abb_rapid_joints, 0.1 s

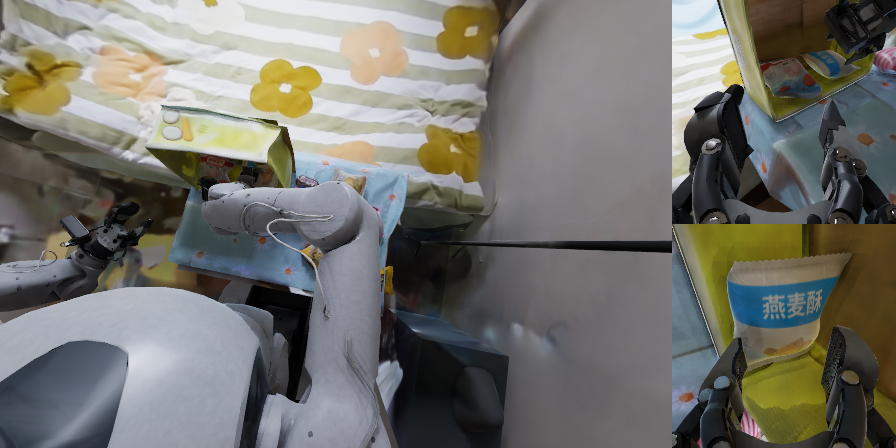R joints -4 -95 -36 -80 -36 17 54, 412 92 78, 52 14 -84, 84 5 53, 64. L joints 84 -17 -10 -84 35 4 80, 239 350 147, 84 -54 1, -54 -84 1, 55. Camera 215 -202 868, 14 3 -99, 19 -98 0
T_ROB_R: MoveAbsJ [-3.6,-95.2,-35.6,-80.0,-36.2,17.2,53.7], vmax, fine, tool0;
T_ROB_R: g_MoveTo 63.7;
T_ROB_L: MoveAbsJ [83.9,-17.2,-10.1,-83.8,35.3,4.4,80.1], vmax, fine, tool0;
T_ROB_L: g_MoveTo 55.1;

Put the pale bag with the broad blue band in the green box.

T_ROB_R: g_MoveTo 60.3;
T_ROB_L: g_MoveTo 55.2;
